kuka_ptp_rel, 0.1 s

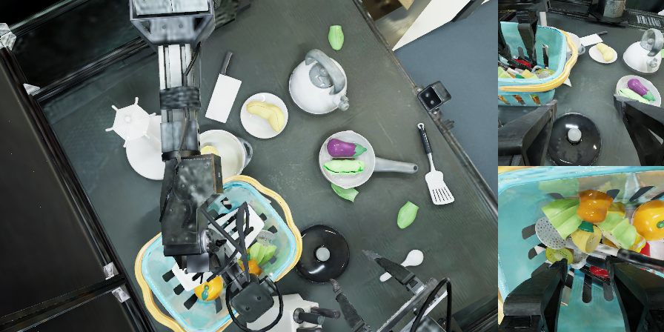R joints -26 39 -36 12 82 -35, 199 50 114, -15 16 -98, 98 16 -12, 38. L joints 9 -43 74 -4 -12 -2, 54 175 173, 16 -93 -34, -97 -21 12, 59. Camera 162 39 759, -9 -15 -99, -86 50 0

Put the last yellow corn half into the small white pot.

R: PTP_REL {A1 -0.06, A2 0.35, A3 -0.53, A4 0.05, A5 0.39, A6 -0.05}
R: GRIP(37.3)
